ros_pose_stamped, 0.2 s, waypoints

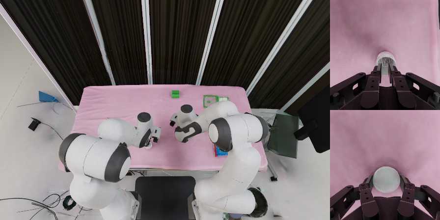R 447 -119 21, -1 0 -100, 87 -49 -1, 51. L 363 113 79, 1 0 -100, -97 23 -1, 14. Camera -104 24 1199, 54 -2 -84, -1 -100 2
right_pose: {position: {x: 0.4472, y: -0.1190, z: 0.0215}, orientation: {x: -0.864, y: -0.504, z: 0.005, w: 0.000}}
right_gripper: {position: 0.0508}
left_pose: {position: {x: 0.3627, y: 0.1134, z: 0.0788}, orientation: {x: -0.619, y: 0.785, z: -0.003, w: 0.002}}
left_gripper: {position: 0.0141}

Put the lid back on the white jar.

right_pose: {position: {x: 0.4474, y: -0.1187, z: 0.0317}, orientation: {x: -0.862, y: -0.507, z: 0.006, w: -0.001}}
right_gripper: {position: 0.0109}
left_pose: {position: {x: 0.3616, y: 0.1356, z: 0.1062}, orientation: {x: -0.620, y: 0.785, z: 0.001, w: -0.001}}
